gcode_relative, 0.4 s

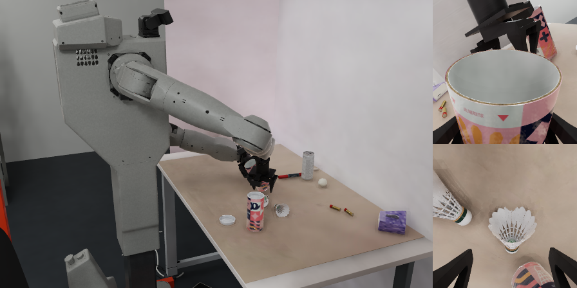R 532 -145 91, 12 13 -98, -69 72 1, 73. L 564 -16 110, -14 -99 -5, -86 15 -48, 67. Camera -334 -1689 941, 36 87 -34, 92 -39 0

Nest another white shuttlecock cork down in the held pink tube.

T1 G91 G1 X0.3 Y4.3 Z-32.1 A-0.5 B0.2 C0.9 S74.1
T2 G91 G1 X0.0 Y0.0 Z0.0 A0.0 B0.0 C0.0 S60.7
